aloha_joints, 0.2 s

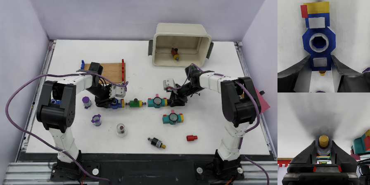R joints 13 112 67 -35 -44 -75, 334 -130 20, -3 71 -71, -100 -4 0, 32. L joints -11 107 65 -41 29 75, 325 190 23, 1 -49 -87, -100 -3 0, 30. Camera -184 49 954, 52 -1 -85, -1 -100 1
[-0.190, 1.864, 1.140, -0.722, 0.505, 1.309, 0.32, 0.227, 1.958, 1.166, -0.604, -0.764, -1.303, 0.34]

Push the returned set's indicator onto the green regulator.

[-0.188, 1.851, 1.134, -0.719, 0.509, 1.312, 0.00, 0.243, 1.940, 1.155, -0.593, -0.753, -1.266, 0.00]
